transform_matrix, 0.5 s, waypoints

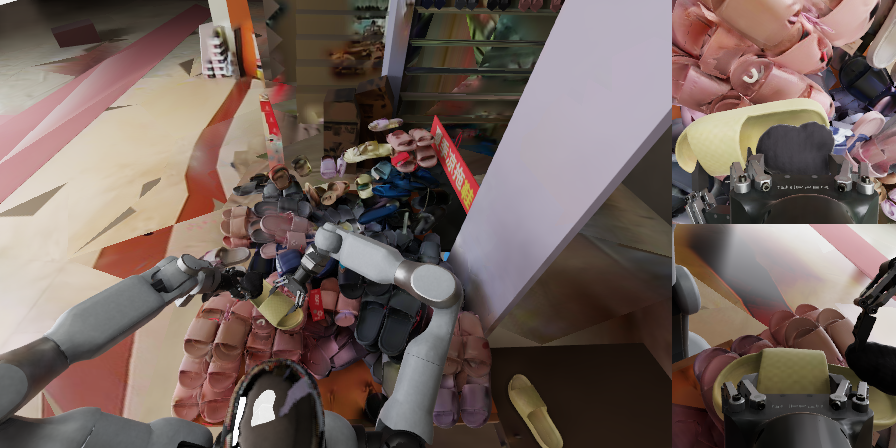R 415 84 369, -37 61 -70, 60 73 32, 78. L 474 166 414, 44 -41 -80, 81 56 16, 72. Camera -101 -65 1274, 70 -5 -71, -4 -100 3
right matrix: -0.708 0.602 -0.370 0.415 0.302 0.732 0.611 0.084 0.639 0.320 -0.700 0.369; gripper: 0.078
left matrix: -0.379 0.812 0.443 0.474 0.720 0.560 -0.410 0.166 -0.581 0.164 -0.797 0.414; gripper: 0.072

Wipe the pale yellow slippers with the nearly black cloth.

right matrix: -0.711 0.596 -0.373 0.413 0.290 0.732 0.617 0.085 0.640 0.331 -0.693 0.377; gripper: 0.050
left matrix: -0.318 0.856 0.408 0.476 0.753 0.489 -0.441 0.157 -0.577 0.167 -0.800 0.413; gripper: 0.046
